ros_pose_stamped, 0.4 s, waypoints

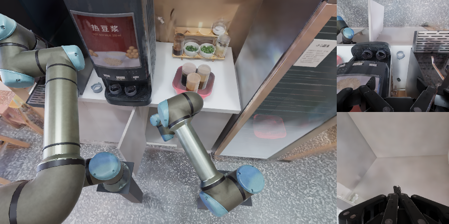R 571 -39 574, 61 -61 -50, 35 -36 87, 0. L 375 520 1209, 48 -3 -88, 3 100 -2, 88. Camera -191 33 1799, 52 3 -85, 8 -100 2
right_pose: {position: {x: 0.5711, y: -0.0390, z: 0.5739}, orientation: {x: 0.801, y: 0.329, z: 0.190, w: 0.462}}
right_gripper: {position: 0.0001}
left_pose: {position: {x: 0.3755, y: 0.5200, z: 1.2087}, orientation: {x: 0.011, y: 0.969, z: -0.011, w: 0.246}}
left_gripper: {position: 0.0876}

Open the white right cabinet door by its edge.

right_pose: {position: {x: 0.5151, y: -0.0429, z: 0.5746}, orientation: {x: 0.801, y: 0.330, z: 0.190, w: 0.462}}
right_gripper: {position: 0.0005}
